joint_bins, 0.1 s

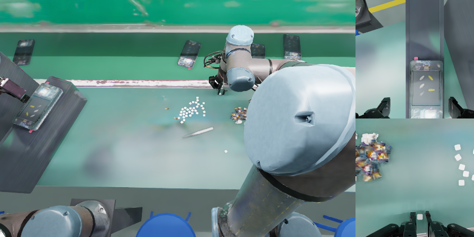R joints 88 -69 113 -133 -90 5, 539 -191 25, 0 0 -100, 11 99 0, 16. L joints 98 -105 112 -97 -89 27, 359 495 263, 0 0 -100, 31 95 0, 88. Camera 71 -16 754, 41 2 -91, 2 -100 -1

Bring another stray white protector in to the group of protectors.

128 129 128 127 128 128 48 128 128 128 128 128 128 255
